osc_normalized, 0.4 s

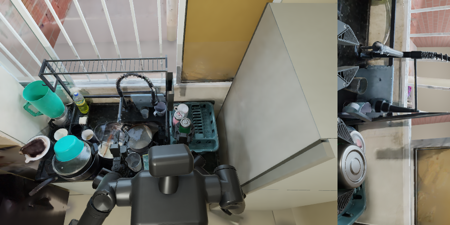R 464 -123 174, 96 -20 -21, -20 -98 1, 73. L 381 273 231, 96 5 -26, 5 -100 0, 37. Camera -107 0 1368, 48 -1 -88, -3 -100 0

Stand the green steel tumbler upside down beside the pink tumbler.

[-0.004, 0.002, -0.114, 0.002, 0.005, -0.001, 0.37, 0.000, 0.000, 0.000, 0.000, 0.000, 0.000, 0.31]
